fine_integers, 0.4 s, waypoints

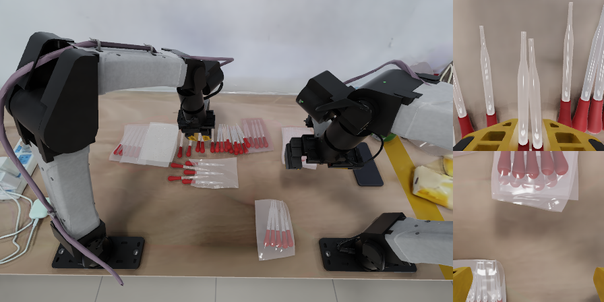R 181 -198 115, 17 -1 -99, 0 -100 1, 93. L 316 92 42, 2 -2 -100, 1 -100 2, 16. Camera -79 1 562, 55 2 -83, 1 -100 -2
18125,-19804,11522,31253,-12,2624,9288,31606,9171,4238,31173,153,245,1582

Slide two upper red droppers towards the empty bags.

18140,-19787,11530,31258,2,2632,9400,31431,9390,1799,31462,100,-405,1242
